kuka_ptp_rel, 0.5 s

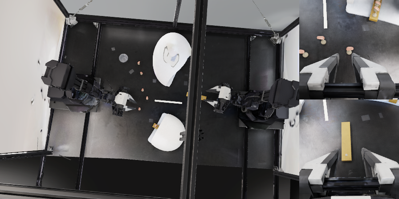R joints -11 1 83 2 -49 -2, 49 -195 44, 15 80 -57, 98 -18 2, 43. L joints -9 -3 77 -1 -35 1, -40 177 48, -11 -77 -63, -99 14 0, 23. Camera -212 64 1488, 15 2 -99, 10 -100 -1

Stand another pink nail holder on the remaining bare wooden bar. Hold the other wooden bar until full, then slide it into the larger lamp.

R: PTP_REL {A1 0.89, A2 -0.20, A3 1.19, A4 -0.48, A5 -1.21, A6 -0.32}
R: GRIP(44.0)
L: GRIP(24.4)
